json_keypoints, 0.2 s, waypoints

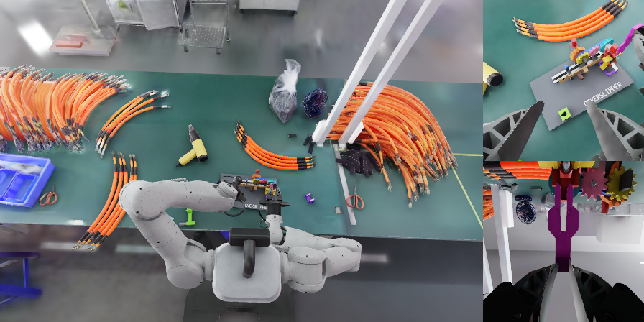R 419 -141 202, 100 -5 0, 5 100 1, 17. L 370 56 270, 51 -16 -85, -52 -84 -16, 58. Camera -104 26 1395, 48 0 -88, 3 -100 1
{"right": {"points": [299.5, -135.3, 201.7, 418.5, -159.3, 202.2, 420.2, -122.1, 202.4]}, "left": {"points": [308.6, 74.6, 371.6, 349.1, 23.2, 263.6, 390.0, 88.7, 276.1]}}

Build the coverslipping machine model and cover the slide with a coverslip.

{"right": {"points": [298.3, -134.3, 195.7, 417.7, -149.7, 197.1, 418.6, -129.7, 197.2]}, "left": {"points": [308.4, 74.5, 371.4, 348.8, 22.9, 263.5, 389.9, 88.8, 276.0]}}
